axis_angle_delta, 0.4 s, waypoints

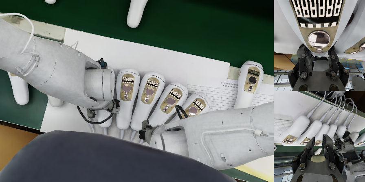R 229 -47 100, 14 19 -97, -33 93 13, 24. L 259 113 24, -11 -5 -99, 27 -96 2, 55. Camera 190 -10 974, 16 4 -99, 24 -97 0

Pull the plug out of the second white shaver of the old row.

right position: -0.1 1.0 -0.1; rotation: -0.82 0.56 -0.11 0.7; gripper: 2.4
left position: 0.5 0.4 0.9; rotation: 0.15 0.86 0.49 1.8; gripper: 4.0
